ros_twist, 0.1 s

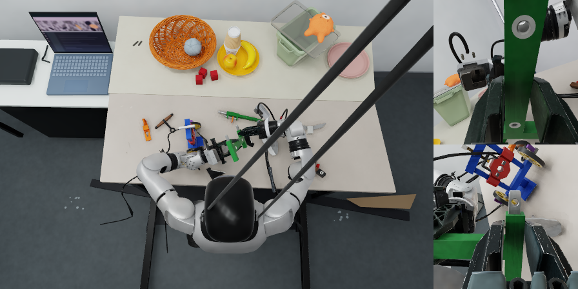R 312 -55 119, -4 93 -36, 54 -28 -79, 18. L 252 -35 167, 28 -91 31, -82 -39 -42, 20. Camera -37 39 1046, 31 0 -95, 1 -100 1

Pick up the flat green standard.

right_twist: {linear: {x: 0.000, y: 0.000, z: 0.000}, angular: {x: 0.04, y: 0.00, z: -0.01}}
right_gripper: {position: 0.032}
left_twist: {linear: {x: 0.000, y: 0.000, z: 0.000}, angular: {x: 0.00, y: 0.00, z: 0.00}}
left_gripper: {position: 0.000}
